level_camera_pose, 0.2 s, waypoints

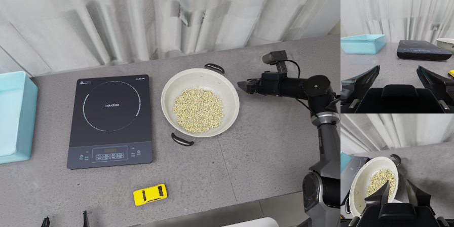R 258 629 410, -54 66 53, 84 36 41, 42. L -298 692 -6, -17 17 97, 98 0 18, 99. Camera 754, 0 90 43, 100 0 0
R564657352446566553584536541042 L425673248483517597598500518099

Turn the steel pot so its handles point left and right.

R560665356446566552584536541041
